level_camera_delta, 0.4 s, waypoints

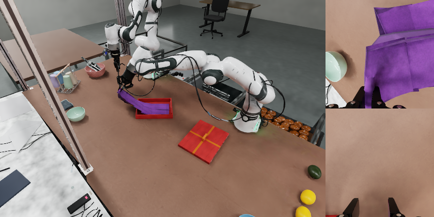R -376 725 1379, 1 100 0, -2 0 100, 40. L -308 736 1090, -55 83 -10, 83 53 -17, 12. Camera 972, 0 64 76, 100 0 0

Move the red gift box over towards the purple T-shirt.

R500499500500500500499 L552497494498494495488
